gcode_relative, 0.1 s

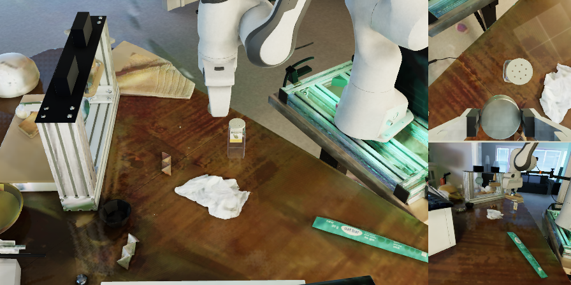R 376 -144 141, 0 -1 -100, 49 87 0, 43. Camera 883 637 855, -40 -63 -67, -84 54 0

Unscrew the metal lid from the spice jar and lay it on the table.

G91 G1 X3.6 Y-5.8 Z-2.4 A0.0 B0.0 C0.0 S41.5
